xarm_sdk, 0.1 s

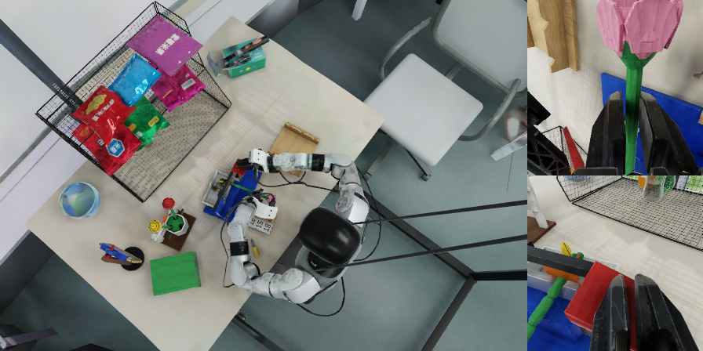R 401 -85 104, 79 53 -30, 56 -83 0, 7. L 287 -47 68, 16 -63 -76, -18 74 -65, 9. Camera 93 189 1331, 17 -23 -96, -80 -60 0
right.set_servo_cartesian([400.9, -85.0, 103.5, 179.6, -72.3, 34.2])
right.set_gripper_position(77)
left.set_servo_cartesian([287.0, -46.6, 67.7, -139.4, 0.0, -166.1])
left.set_gripper_position(92)

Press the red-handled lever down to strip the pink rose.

right.set_servo_cartesian([398.4, -83.3, 98.7, 180.7, -71.0, 33.7])
right.set_gripper_position(75)
left.set_servo_cartesian([260.1, -52.7, 70.7, -139.4, 0.5, -165.7])
left.set_gripper_position(0)
